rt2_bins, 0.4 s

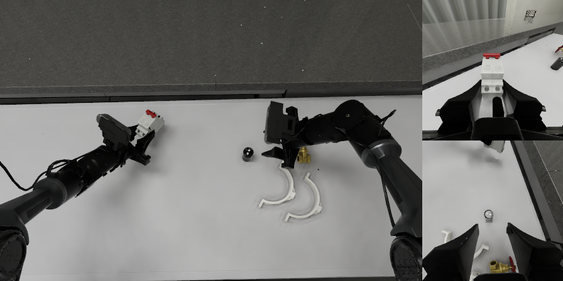R 413 -139 108, 16 52 -84, 98 -15 10, 52. L 462 183 71, 76 -49 -43, -56 -83 -2, 34. Camera 143 -10 726, 41 2 -91, 1 -100 -2

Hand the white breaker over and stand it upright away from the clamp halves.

0 130 130 122 130 130 125 120 128 131 120 128 130 130 255
